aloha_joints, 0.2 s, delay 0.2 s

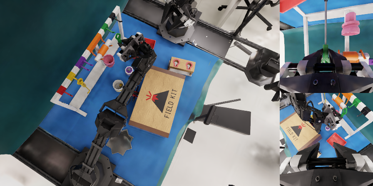R joints 41 -51 43 136 -81 -108, 7 -258 286, 34 63 -70, 86 -50 -3, 46. L joints -1 53 -52 55 78 95, 176 -138 182, 86 -15 -49, 18 98 1, 16. Camera -118 201 891, 12 -22 -97, -87 -49 0
[-0.024, 0.922, -0.905, 0.952, 1.365, 1.665, 0.24, 0.724, -0.887, 0.747, 2.368, -1.415, -1.890, 0.67]

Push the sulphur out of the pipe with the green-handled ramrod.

[-0.030, 0.898, -0.926, 0.960, 1.369, 1.684, 0.03, 0.729, -0.850, 0.746, 2.369, -1.416, -1.896, 0.69]
